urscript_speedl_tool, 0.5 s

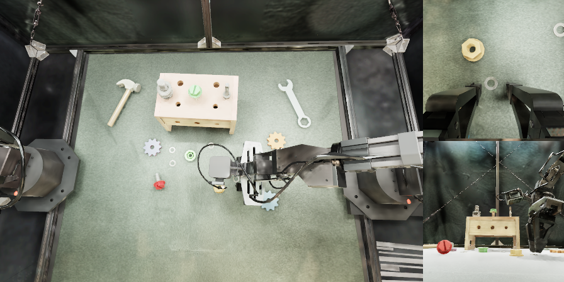R 48 628 56, -31 95 -2, 4 3 100, 31. L -379 384 66, 20 98 -1, 3 1 100, 49. Camera 645, -4 97 25, 100 5 0

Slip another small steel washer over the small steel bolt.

speedl(in_tool([-0.004, 0.001, 0.014, 0.00, 0.00, 0.00]), a=5) # right
rq_move(120) # right
speedl(in_tool([0.000, 0.000, 0.000, 0.00, 0.00, 0.00]), a=5) # left
rq_move(38) # left
